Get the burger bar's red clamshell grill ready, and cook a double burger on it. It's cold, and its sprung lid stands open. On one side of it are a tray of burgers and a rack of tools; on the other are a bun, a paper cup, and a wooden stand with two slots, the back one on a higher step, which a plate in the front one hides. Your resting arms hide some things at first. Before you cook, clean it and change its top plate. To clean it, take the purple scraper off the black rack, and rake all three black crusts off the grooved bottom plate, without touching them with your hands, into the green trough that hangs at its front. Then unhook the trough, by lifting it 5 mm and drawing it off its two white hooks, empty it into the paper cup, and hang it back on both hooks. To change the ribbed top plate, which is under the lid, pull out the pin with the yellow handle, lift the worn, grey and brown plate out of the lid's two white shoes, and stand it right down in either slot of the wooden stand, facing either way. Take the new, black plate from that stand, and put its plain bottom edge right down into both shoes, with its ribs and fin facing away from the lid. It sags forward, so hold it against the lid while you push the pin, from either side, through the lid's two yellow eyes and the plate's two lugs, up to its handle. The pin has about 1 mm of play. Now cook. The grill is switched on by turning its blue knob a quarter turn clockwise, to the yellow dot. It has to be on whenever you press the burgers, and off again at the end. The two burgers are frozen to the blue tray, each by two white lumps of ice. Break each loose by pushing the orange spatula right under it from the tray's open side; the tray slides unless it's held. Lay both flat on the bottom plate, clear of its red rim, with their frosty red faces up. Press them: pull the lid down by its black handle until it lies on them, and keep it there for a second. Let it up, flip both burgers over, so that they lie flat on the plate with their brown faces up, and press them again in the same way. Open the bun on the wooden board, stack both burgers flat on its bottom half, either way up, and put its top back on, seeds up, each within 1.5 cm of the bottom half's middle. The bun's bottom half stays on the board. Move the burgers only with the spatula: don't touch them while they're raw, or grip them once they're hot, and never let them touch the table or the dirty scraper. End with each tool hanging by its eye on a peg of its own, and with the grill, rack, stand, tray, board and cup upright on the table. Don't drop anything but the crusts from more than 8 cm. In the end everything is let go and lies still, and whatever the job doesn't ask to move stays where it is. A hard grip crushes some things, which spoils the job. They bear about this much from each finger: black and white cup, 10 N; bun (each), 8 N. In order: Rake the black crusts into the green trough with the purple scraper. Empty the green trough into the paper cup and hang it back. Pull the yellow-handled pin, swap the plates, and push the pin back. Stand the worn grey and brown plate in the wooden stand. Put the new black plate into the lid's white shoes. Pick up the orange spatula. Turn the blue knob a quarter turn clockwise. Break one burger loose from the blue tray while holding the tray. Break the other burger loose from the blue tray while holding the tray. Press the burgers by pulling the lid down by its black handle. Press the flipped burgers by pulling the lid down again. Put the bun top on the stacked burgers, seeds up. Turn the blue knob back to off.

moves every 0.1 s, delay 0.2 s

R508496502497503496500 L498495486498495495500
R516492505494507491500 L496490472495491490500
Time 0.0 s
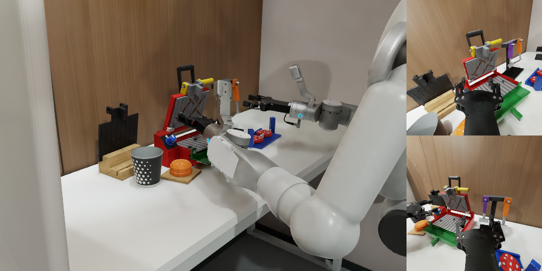C519 R537576567407490535535498594070e671591509 L492579528461495592588525539070e550586393

R513490503497505494500 L498490478497494494500
R512490503497504494500 L498489477498493494500
R516492506494507491500 L496491470495490490500
R512489503496505495500 L498489478497494493500
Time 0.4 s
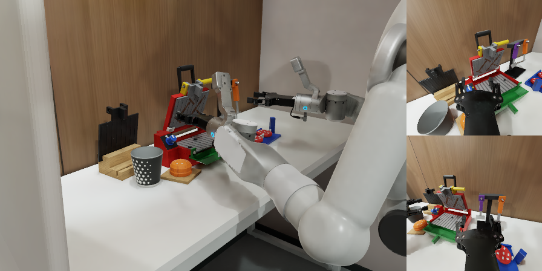C519 R542574568409501541541500591070e673591508 L490576520452504587586518547070e552586389

R512489502496505495500 L498488478498494493500
R517491505494507491500 L496490470496490490500
R511488503497504495500 L498489478498493494500
R510488503497504496500 L499489481498494494500
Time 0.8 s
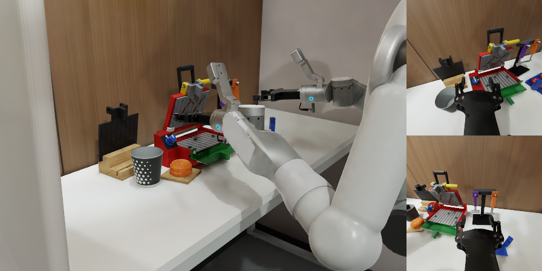C519 R548573570414516549550502587070e673591507 L488573509443517580582511556070e555587386

R513492504495506493500 L497492477496493492500
R511488504496505495500 L497488479498493493500
R505491502499502498500 L498493488499496496500
R505494502499502498500 L499494491499497497500
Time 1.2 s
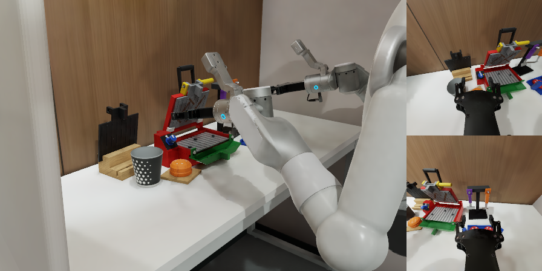C519 R553570572420527553556502583070e668592507 L487569500437527573577505564070e558588387

R507496502498503496500 L498494488499496497500
R506493502498503497500 L499492489500497497500
R504493502498502498500 L499495491499497497500
R503495501e497498507 L498496493499497497500e495499502
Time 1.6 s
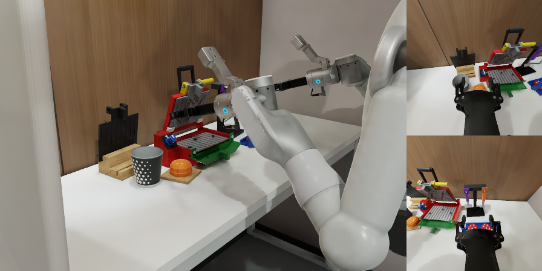C519 R556568572424533556559501581070e665592507 L487567495435532569573503568070e560589390

R503495501499502499500e499498508 L499495494500498498500e493498500
R504497501499502498500 L498495493499498499500
R503496500499501498500 L499496493499498498500
R503497501 L500496496
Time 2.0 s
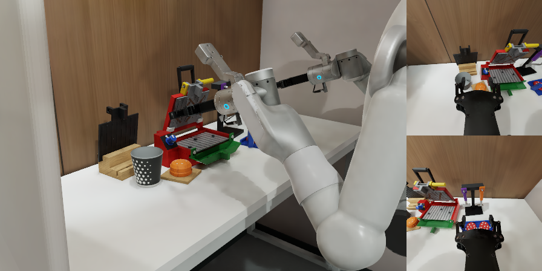C519 R558567573426536557561501579070e663592509 L486566492434536566571501570070e559589391

R501496501 L500497498e494497497
Le494497496
hold
hold
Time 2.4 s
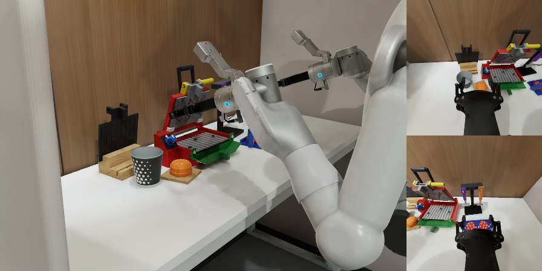C519 R559566573427538557562501578070e661592509 L486565490434537565570500571070e559589391

hold
hold
hold
hold
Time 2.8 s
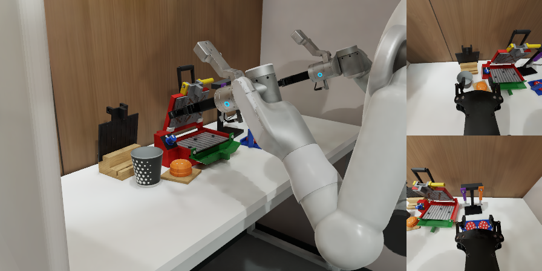C519 R558566573427538557562501578070e662591510 L486565490434537565570500571070e559589391

Re508496511
Re516492522
Re520488528
Re520486530
R501502502e522483532
R503502503e523479534
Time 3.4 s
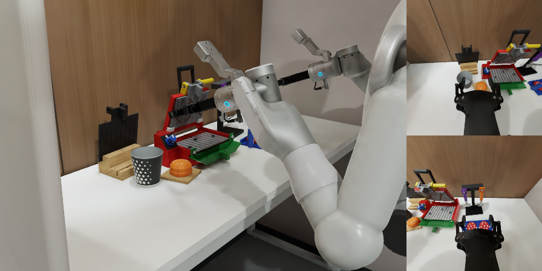C519 R558565572426537556561502579070e666589516 L486565490434537565570500571070e559589391

R503504502e523476535
R503504502e523473536
R504505502e522470536
R504505503e521468535
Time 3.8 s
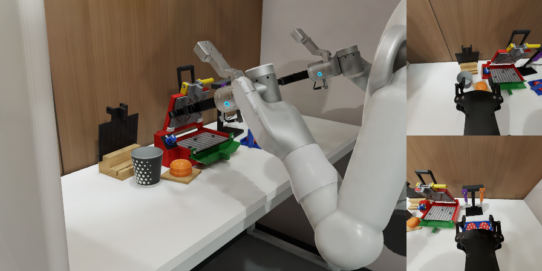C519 R557564573426536557561501579070e673583526 L486565490434537565570500571070e559589391

R504505502e519466534
R504504503e517464533
R505505503e516462531
R505505504e514460530
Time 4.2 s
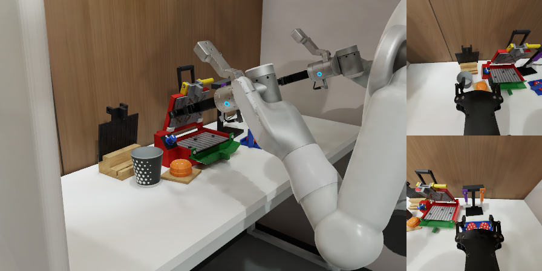C519 R557564572426536556561501579070e678574536 L486565490434537565570500571070e559589391

R505504504e512458528
R505503504e510457527
R505504505e509455525
R506504505e507462519
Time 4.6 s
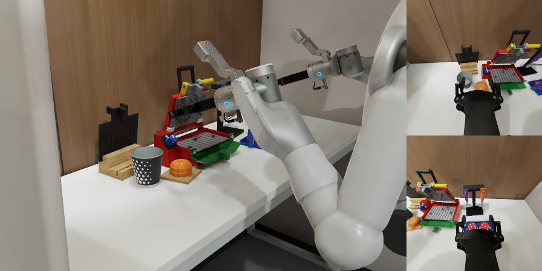C519 R557565572426537556561501580070e682563545 L486565490434537565570500571070e559589391

R507503507499503499500
R506503505
R504503503
R503502502
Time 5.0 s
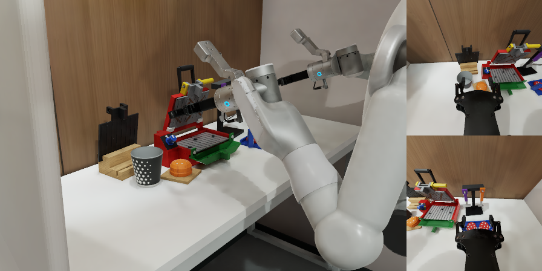C519 R558565572427537557561501579070e683554550 L486565490434537565570500571070e559589391

R502501501
hold
hold
R486504503496499495472
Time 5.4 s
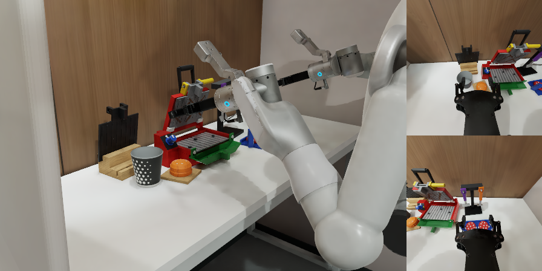C519 R558565573427538557562501578070e683552551 L486565490434537565570500571070e559589391

R472508506493497490472
R473502507494498493481
R473502507494498492500
R468506507493497489500
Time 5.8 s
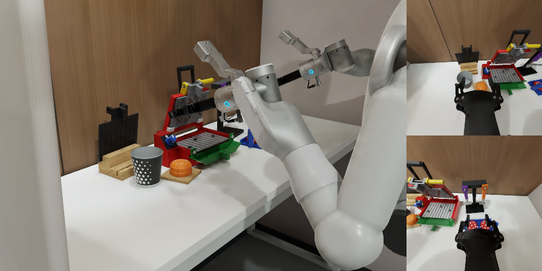C519 R552568574430548553560500580045e675554552 L486565490434537565570500571070e559589391

R472501506494498492500
R473501506494498492500
R472505506494498491500
R473503506494498492500
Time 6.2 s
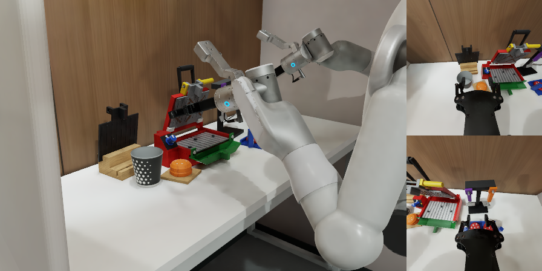C519 R541571577436562545557500582043e659554554 L486565490434537565570500571070e559589391

R485501503497499496500e482484505
R488500503498499497500e487481505
R488503504497499495500
R487501504497499495500
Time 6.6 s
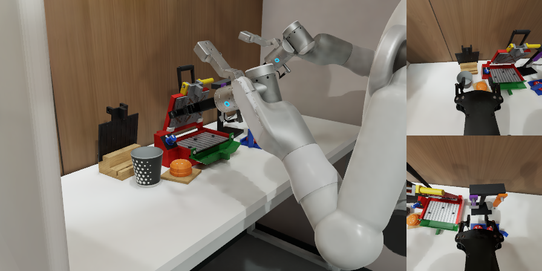C519 R533572579441571539555501583043e647550555 L486565490434537565570500571070e559589391

R489501502498499496500
R491501502498499498500e491483503
R492501500498499498500e493481504
R495500505499500497500
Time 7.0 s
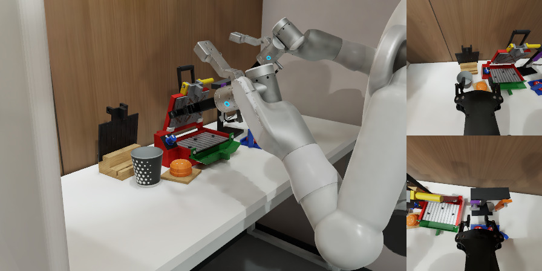C519 R528574580445576535554501584043e641545555 L486565490434537565570500571070e559589391

R493500503499500497500
R492501501498500498500
R495500500e496490501
Re500491502
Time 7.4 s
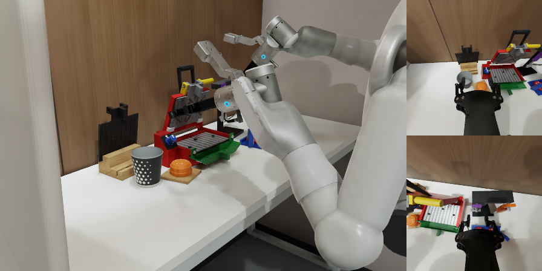C519 R526574581447578533554501584043e638540556 L486565490434537565570500571070e559589391

R501499502
hold
hold
hold
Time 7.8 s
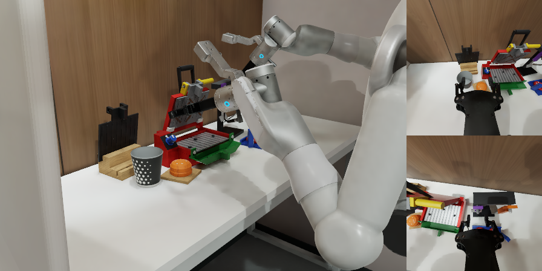C519 R525574581448579532553501585043e636538556 L486565490434537565570500571070e559589391

hold
R495509504
R490516506500500499500
R490519505
R493513503
R495511503e497493500
R494509503e497492501
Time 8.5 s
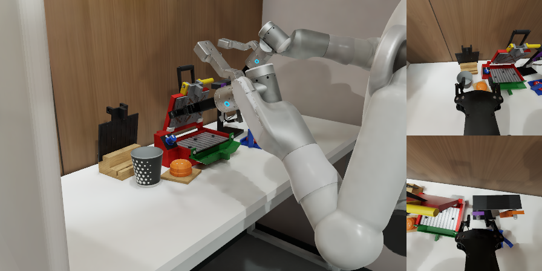C519 R522579583448579532553501585043e634539555 L486565490434537565570500571070e559589391

R496506504
R496506503
R495506502
R496507502
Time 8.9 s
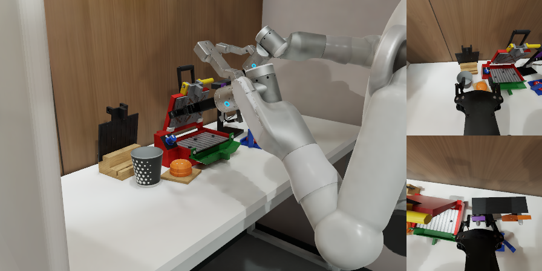C519 R520582584448579532554501584043e632537555 L486565490434537565570500571070e559589391

R496507501
R497505501
R498503500e499494501
Re500494501
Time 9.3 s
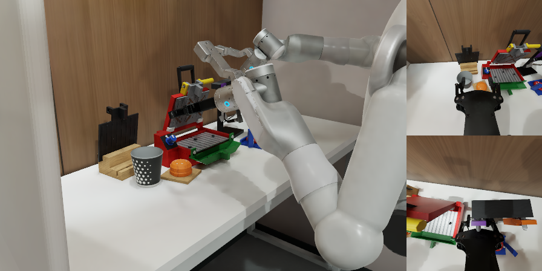C519 R518585585448579532554501584043e631537554 L486565490434537565570500571070e559589391

hold
hold
hold
hold
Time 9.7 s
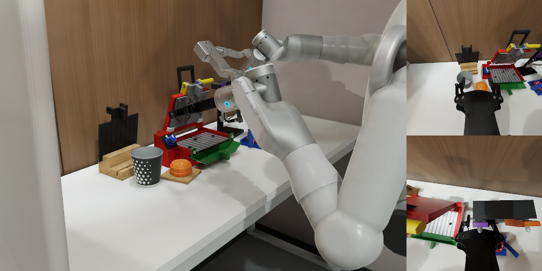C519 R518585585448579532553501585043e631536554 L486565490434537565570500571070e559589391

hold
R501500500500500500460
R501500500500500500460
R500500499500499500471
R500501499500499500485
R500500500500500500485
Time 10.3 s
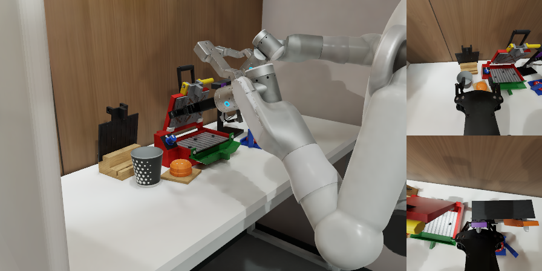C519 R518585585448579532553501585016e631536555 L486565490434537565570500571070e559589391

R500500500500500500485
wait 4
R500499500
R500498500
R508498495
R516498490
R513500484501500502490
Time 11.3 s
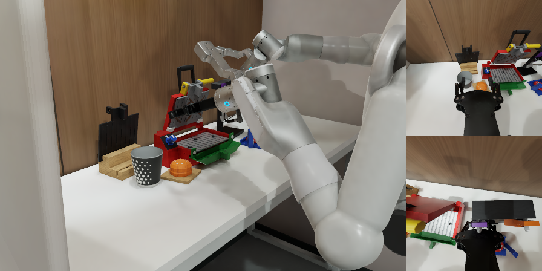C519 R519585585448579532553501585016e632536555 L486565490434537565570500571070e559589391

R507500479502500504490
R495500472503500506490
R485500469505500509490
R481501467505499509490
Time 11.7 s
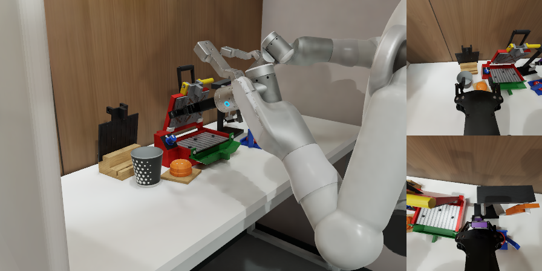C519 R523585578446576535554500584016e637539556 L486565490434537565570500571070e559589391

R482503466505499508490
R482502467506500509490
R481503465505499509490
R481503465504499508490
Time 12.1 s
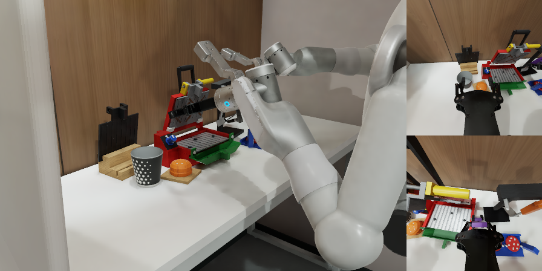C519 R515584567436565541554500584016e635544554 L486565490434537565570500571070e559589391

R481502466504500507490
R481502466504500507490
R480503467504500506490
R480504468503501505490
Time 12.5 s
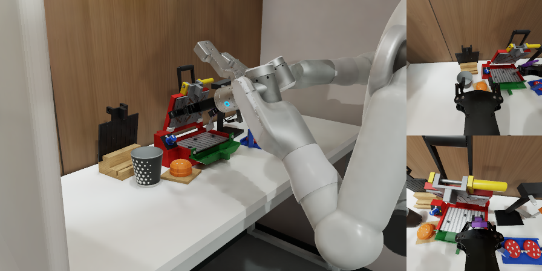C519 R507585554429554546554500584016e629549549 L486565490434537565570500571070e559589391

R482503470503501505490
R489502481502500503490
R491502485501500502490
R490500486501501503490
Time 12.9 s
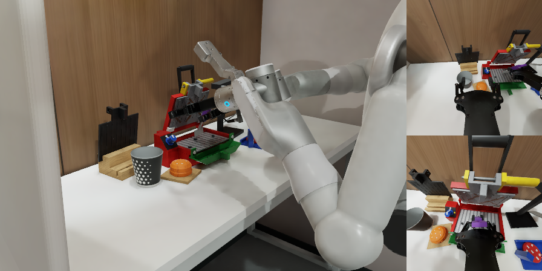C519 R500585542426546549555500583016e621553542 L486565490434537565570500571070e559589391

R490502484501500503490
R492502489
R494501491501500501490
R495500492
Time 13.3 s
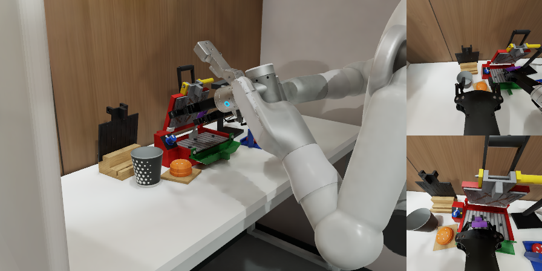C519 R496586537424542550555501583016e618555539 L486565490434537565570500571070e559589391

R496501493500501501490
R496500494
R496500493501500502490
R496500494
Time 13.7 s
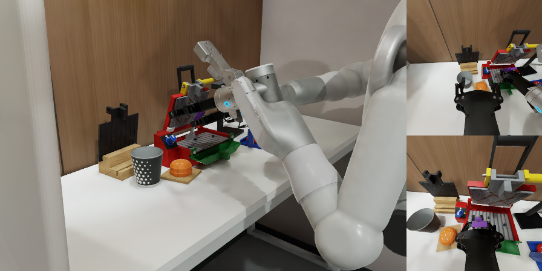C519 R494586534424541551556501583016e615555536 L486565490434537565570500571070e559589391

R498501496
R499500498
hold
hold
